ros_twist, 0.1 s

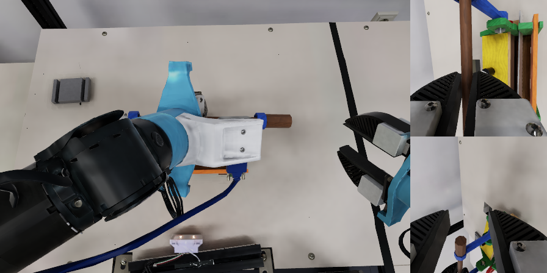R 242 -258 210, 76 32 -56, -58 -4 -81, 45. L 277 -29 216, 49 -27 -83, -85 5 -52, 12. Camera 105 -31 619, 34 -1 -94, -3 -100 0

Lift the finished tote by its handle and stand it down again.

right_twist: {linear: {x: 0.000, y: 0.000, z: 0.000}, angular: {x: 0.02, y: 0.01, z: 0.01}}
right_gripper: {position: 0.045}
left_twist: {linear: {x: 0.018, y: -0.011, z: 0.053}, angular: {x: -0.09, y: -0.12, z: -0.03}}
left_gripper: {position: 0.000}
